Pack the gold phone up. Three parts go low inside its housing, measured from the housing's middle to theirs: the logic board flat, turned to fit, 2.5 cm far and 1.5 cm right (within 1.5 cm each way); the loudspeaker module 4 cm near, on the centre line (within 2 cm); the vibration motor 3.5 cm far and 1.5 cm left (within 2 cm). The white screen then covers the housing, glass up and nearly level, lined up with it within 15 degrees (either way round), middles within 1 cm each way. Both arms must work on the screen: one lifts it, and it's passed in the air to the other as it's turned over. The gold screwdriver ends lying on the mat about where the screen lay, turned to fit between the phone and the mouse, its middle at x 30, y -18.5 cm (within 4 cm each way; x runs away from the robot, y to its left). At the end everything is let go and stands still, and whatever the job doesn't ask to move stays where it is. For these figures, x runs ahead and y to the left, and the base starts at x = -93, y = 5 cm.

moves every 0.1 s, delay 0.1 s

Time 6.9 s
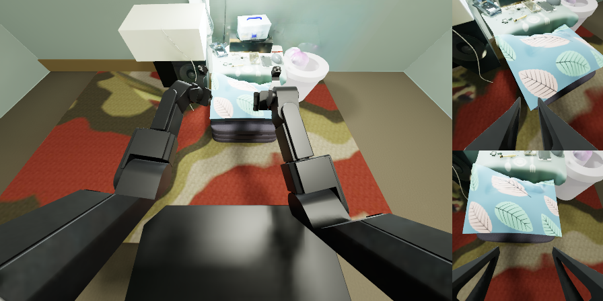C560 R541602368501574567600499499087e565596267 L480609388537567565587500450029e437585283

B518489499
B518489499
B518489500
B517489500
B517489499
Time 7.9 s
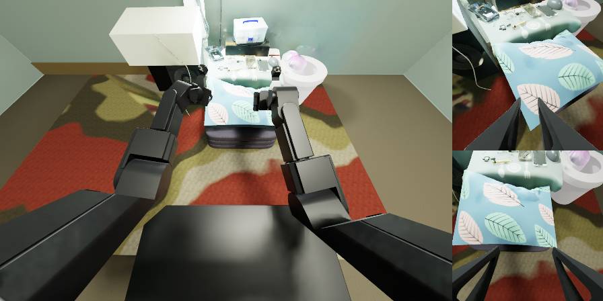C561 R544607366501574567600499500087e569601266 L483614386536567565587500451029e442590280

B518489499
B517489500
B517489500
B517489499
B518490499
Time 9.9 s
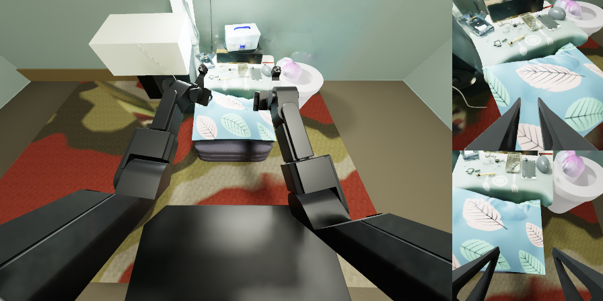C560 R541604366500574567600499500087e567598266 L480611385536567565588500452029e439587280

B518489500
B518489499
B517489499
B517489499
B517490500
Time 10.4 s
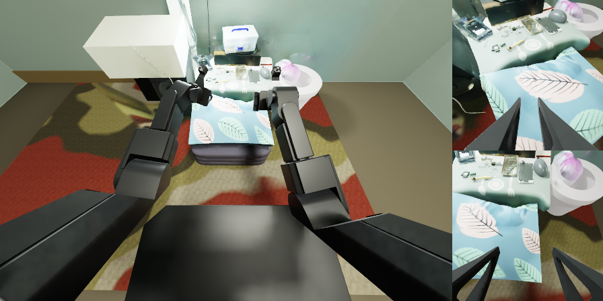C561 R545606364501574567600499500087e570600263 L483613383536567565587500451029e442589278

B518490500
B518490499
B518489499
B518489500
B518489499
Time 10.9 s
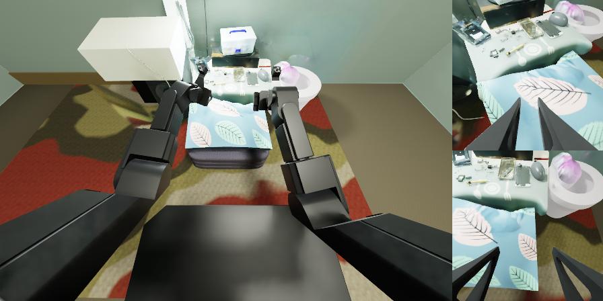C560 R543606367500574567600499500087e568600267 L481613386536567565588500452029e440589281

B518489499
B518489499
B517489500
B517490500
B517490499
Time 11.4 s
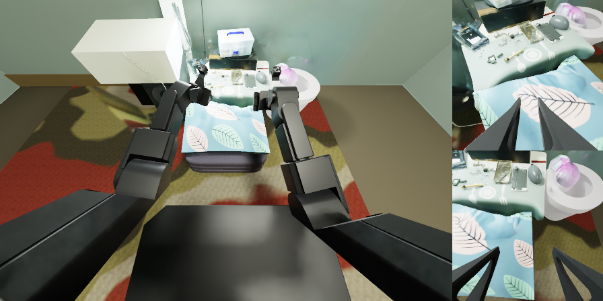C560 R541605368500574567600499500087e566599268 L479612388536567565587500452029e438588282

B518490499
B518489499
B518489499
B518489499
B518489500
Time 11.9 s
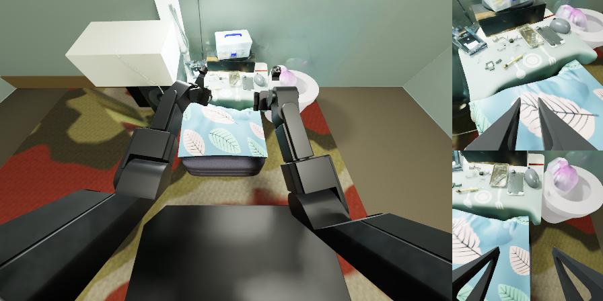C559 R541604370500574567600499500087e567598269 L480610389536567565588500452029e439586283

B518489500
B517489499
B517489499
B517490499
B518490500
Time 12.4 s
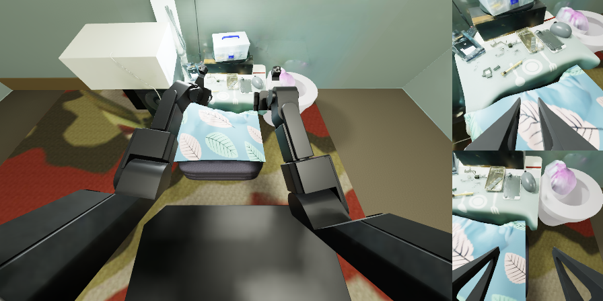C560 R542610369500574567600499500087e567604268 L480617388536567565588500452029e440593282

B518490500
B518489500
B518489500
B518489499
B518489499
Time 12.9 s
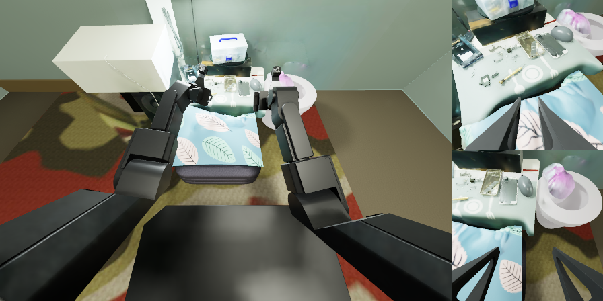C560 R542605366501574567600499498087e566599265 L481612387537567565587500450029e439588282

B518490499
B517490499
B517490500
B517489500
B517489499
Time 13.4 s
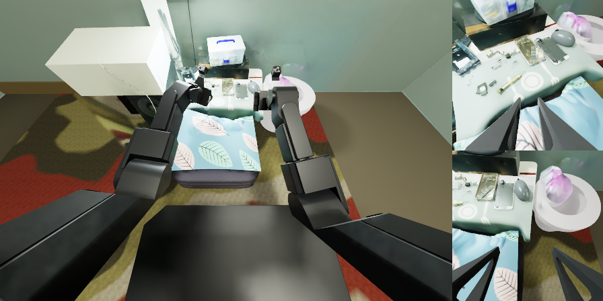C560 R540603362500574567600499500087e565597262 L479610382536567565588500452029e438586276

B518489499
B518489499
B518489500
B518489500
B518489499
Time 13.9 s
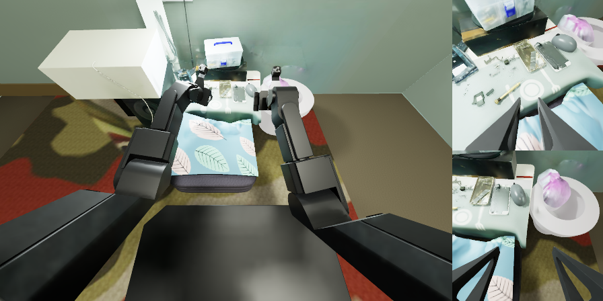C560 R544606369500574567600499500087e570600269 L483613389536567565588500452029e442589283

B518490499
B518490500
B518490499
B517489499
B517489500
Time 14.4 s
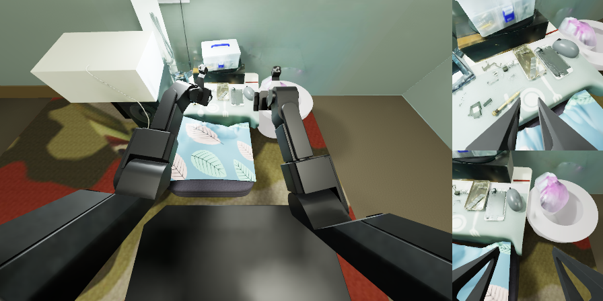C560 R544609371500574567600499500087e569603270 L482616390536567565588500452029e441591284

B517489500
B518489499
B518489499
B518490499
B518490500
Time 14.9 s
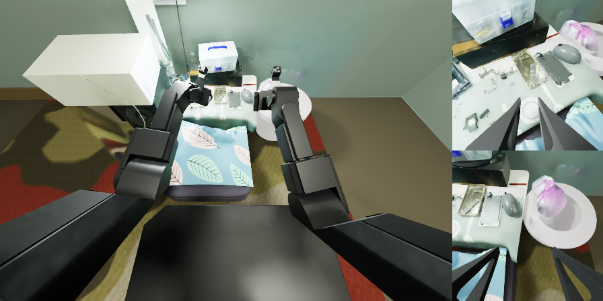C560 R541606368501574567600499499087e565600267 L480613388537567565587500451029e438589283

B518490500
B518489499
B518489499
B517489499
B517489499
